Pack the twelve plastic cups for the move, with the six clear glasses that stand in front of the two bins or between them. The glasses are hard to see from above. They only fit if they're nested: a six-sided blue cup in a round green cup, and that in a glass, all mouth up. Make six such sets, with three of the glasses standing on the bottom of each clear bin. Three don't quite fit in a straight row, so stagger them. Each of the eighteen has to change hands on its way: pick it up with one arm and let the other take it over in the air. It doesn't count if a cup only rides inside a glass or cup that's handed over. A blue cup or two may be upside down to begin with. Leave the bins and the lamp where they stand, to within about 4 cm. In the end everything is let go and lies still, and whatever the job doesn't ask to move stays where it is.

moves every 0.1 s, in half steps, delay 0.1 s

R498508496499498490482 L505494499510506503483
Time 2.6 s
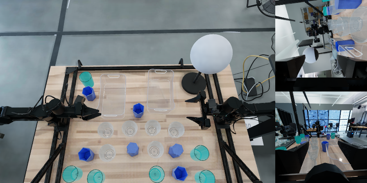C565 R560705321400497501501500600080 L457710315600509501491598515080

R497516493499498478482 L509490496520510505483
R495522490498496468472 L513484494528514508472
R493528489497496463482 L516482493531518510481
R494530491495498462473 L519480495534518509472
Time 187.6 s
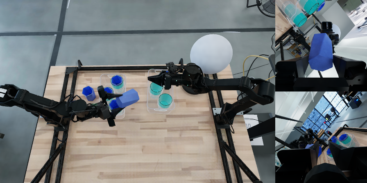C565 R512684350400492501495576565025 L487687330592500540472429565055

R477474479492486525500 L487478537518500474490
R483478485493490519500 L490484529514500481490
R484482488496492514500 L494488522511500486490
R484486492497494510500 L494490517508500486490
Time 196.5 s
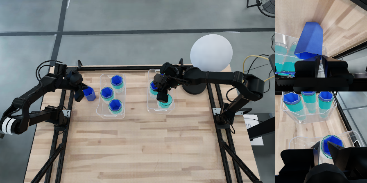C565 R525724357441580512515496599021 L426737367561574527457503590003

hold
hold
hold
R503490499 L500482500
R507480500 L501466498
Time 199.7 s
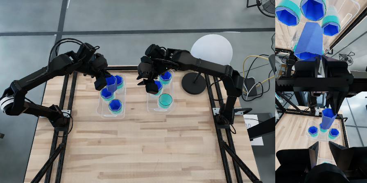C565 R500694351431572490482497598027 L470699364564575517471502596003

R459490491500486504500 L562522498500506500498
R459496491501488503500 L555520498
R457502490501488503500 L548518499500504500498
R461514490501492503500 L528510501
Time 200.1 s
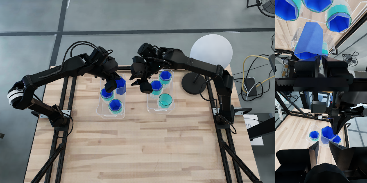C565 R491693350431570484474496596027 L481704363564575515474502597003

R466522491 L509502501
R473528495
R477526495
R475526494
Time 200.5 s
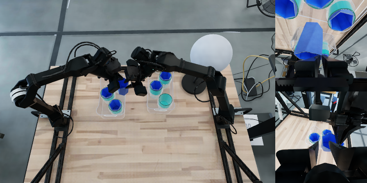C565 R486698348430570482471496596027 L482704363564576515475503597003

R473526495
R480518495499500502490
R487510499499500502490
R494504499500498500476
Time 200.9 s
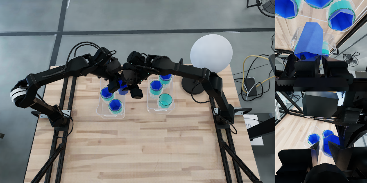C565 R482703347430569482471496596018 L482704363564575515475503597003

R498500499500500500482
R500500500500500500493
hold
hold
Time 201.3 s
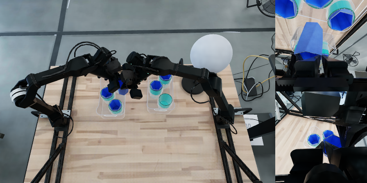C565 R481703347430569482471497596003 L482704363564575515474502597003

hold
L498496499500500500525
L497494498500500500525
L488486497500500500518
L482480496
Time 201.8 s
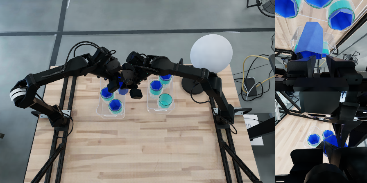C565 R481703347430569482471497596003 L481703363564575515475503597027

R516500496500502500498 L474466493
R530500493500506500498 L467462492
R551500489500510500498 L466472486500500500515
R567498487500512500498 L467486482500500500515
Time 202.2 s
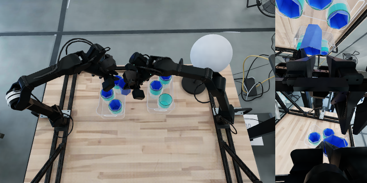C565 R487703346430570484475496597003 L475696361564575515474502597032

R565496486500512500498 L473494479500500500509
R564496487500512500498 L473498479499500502508
R569498486500512500498 L474500477499500502507
R564498487500512500498 L474500477500500500505
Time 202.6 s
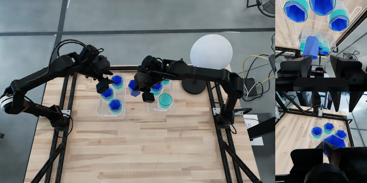C565 R501702343429570491483496598003 L470694357564575515475502597047

R564496487500512500498 L475502475
R568498488498514499498 L473504474
R565498486498512499498 L474504477
R565498486500512500498 L474502477
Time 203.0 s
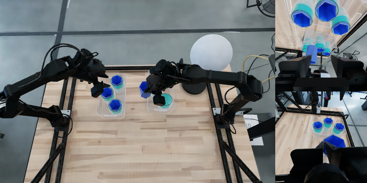C565 R514701341429570497492496600003 L465694352565575515475502597048

R569500486500512500498 L472504476
R564500487500512500498 L476504478
R556500489499510502498 L479504480
R547502491498508499498 L483502482
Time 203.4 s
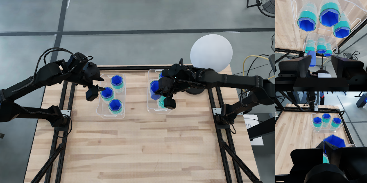C565 R527701338428570503500496600003 L460694348565575515475502597048

R540502492498506499498 L485504486
R524502496 L489504491
R519506495500504500498 L491502492
R518506494 L491502492
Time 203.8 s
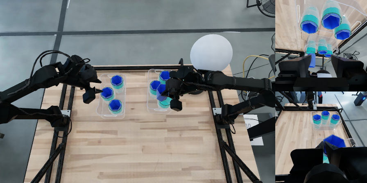C565 R533701337429570504503496600003 L458694345565575515475502597048

R519508495500504500498 L492502493
R515506498 L493502496
R511504497 L493502496
R508504498500502500498 L495502497
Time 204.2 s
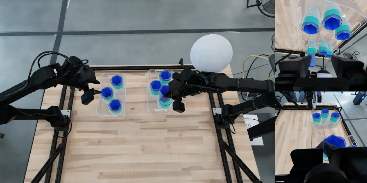C565 R536702336429570506504496600003 L456694344565575515475502597048

R510504499 L495502497
R511504497500502500498 L495504497
R509504496 L495504497
R505504499 L497502498
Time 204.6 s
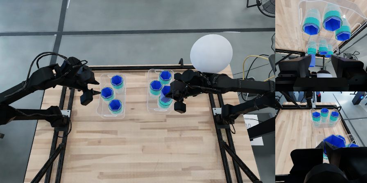C565 R538703336429570507506496600003 L455694344565575515475502597048

R503500499
R501500498
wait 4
R500518500
R500536500
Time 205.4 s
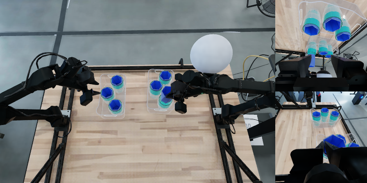C565 R538704336429570507506496600003 L455694343565575515475502597048

R500556500
R500566500
R500572500
R497570501
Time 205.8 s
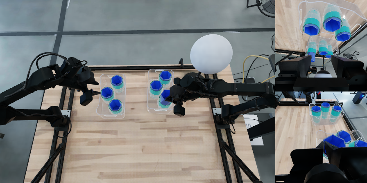C565 R538717336429570507506496600003 L455694343565575515475502597048

R498552499
R500534500
R500514500500498500519
R500506500500500500519
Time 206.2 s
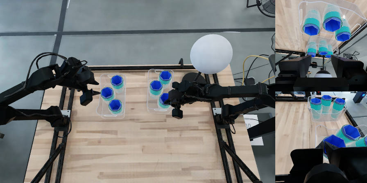C565 R538724336429570507506496600006 L455694343565575515475502597048

R500500500500500500515
hold
hold
hold
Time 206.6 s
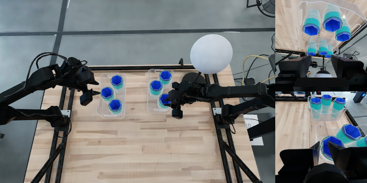C565 R538724336429570507506496600021 L455694343565575515475502597048

hold
R508476498
R518454497
R528418496500500500509
R537400497500500500509
R540390496500500500515
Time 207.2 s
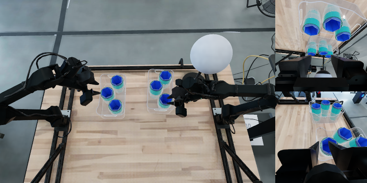C565 R543710336429570507506496600029 L455694343565575515475502597048

R541390494500500500510
R525436497500498500506
R510478499
hold
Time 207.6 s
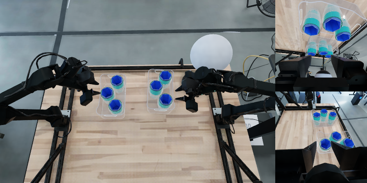C565 R548696335429570507505496600039 L455694343565575515475502597048

hold
hold
hold
hold
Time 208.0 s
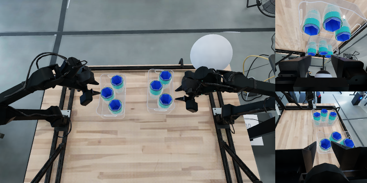C565 R548696335429570506505496600039 L455694343565575515475502597048

hold
hold
hold
hold
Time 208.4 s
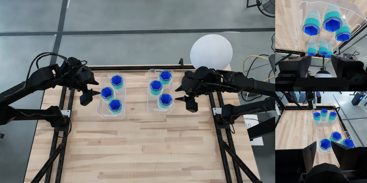C565 R548696335429570506505496600039 L455694343565575515475502597048

hold
hold
hold
hold
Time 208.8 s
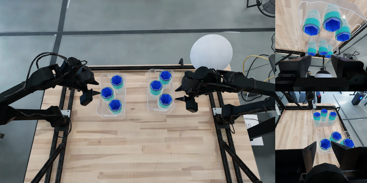C565 R548696335429570506505496600039 L455694343565575515475502597048

done
